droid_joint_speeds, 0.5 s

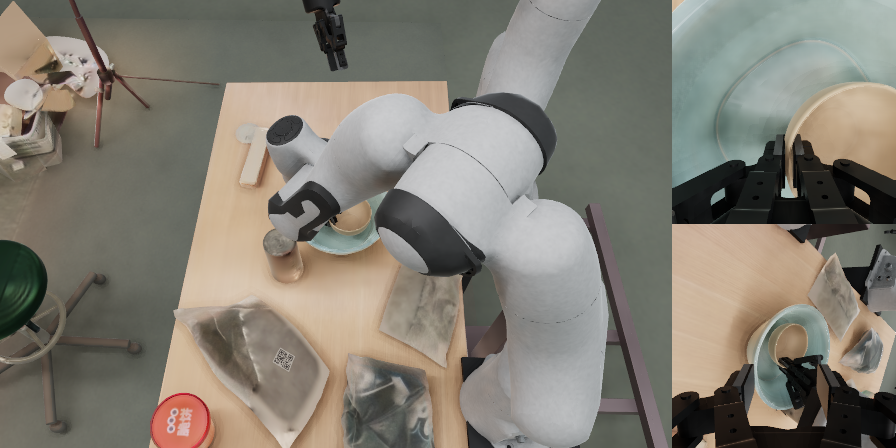R joints -11 -5 -23 -128 18 86 71, 332 -372 278, -29 61 -74, -33 66 68, 44. L joints -17 24 -26 -130 -1 144 -13, 340 -126 47, -22 -6 -97, -93 -27 23, 5. Camera 300 485 1053, 2 -51 -86, -100 -4 0

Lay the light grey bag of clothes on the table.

[0.00, 0.00, 0.00, 0.00, 0.00, 0.01, 0.00, 0.48, 0.01, 0.00, -0.01, -0.01, -0.01, 0.02, 0.02, 0.70]
